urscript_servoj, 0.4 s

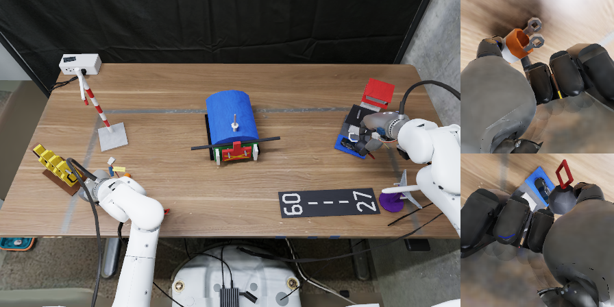R joints -67 -53 7 -125 -46 -17 59, 490 -354 151, -11 -20 -97, -95 32 4, 36, tips -82 -141 224, -80 -187 225, -38 -138 130, -17 -140 127, 0 -150 119. L joints 66 3 6 -114 102 60 -54, 426 370 23, 3 -13 -99, 25 96 -11, 31, tips -56 151 219, -58 194 220, -22 148 125, -2 150 121, 15 159 110. Camera 22 35 869, 53 -1 -85, -2 -100 0
servoj([-1.1617, -0.9205, 0.1243, -2.1887, -0.7984, -0.3018, 1.0230]) # right
rq_move(159) # right
set_thumb([-0.082, -0.141, 0.224]) # right
set_index([-0.080, -0.187, 0.225]) # right
set_middle([-0.038, -0.138, 0.130]) # right
set_ring([-0.017, -0.140, 0.127]) # right
set_little([0.000, -0.150, 0.119]) # right
servoj([1.1585, 0.0550, 0.1044, -1.9933, 1.7771, 1.0473, -0.9342]) # left
rq_move(171) # left
set_thumb([-0.056, 0.151, 0.219]) # left
set_index([-0.058, 0.194, 0.220]) # left
set_middle([-0.022, 0.148, 0.125]) # left
set_ring([-0.002, 0.150, 0.121]) # left
set_little([0.015, 0.159, 0.110]) # left

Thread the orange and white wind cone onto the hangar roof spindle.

servoj([-1.0821, -0.8917, -0.1229, -2.3144, -0.8797, -0.2925, 1.0172]) # right
rq_move(255) # right
servoj([1.1600, 0.0505, 0.1030, -1.9905, 1.7824, 1.0401, -0.9378]) # left
rq_move(255) # left
set_thumb([-0.057, 0.150, 0.219]) # left
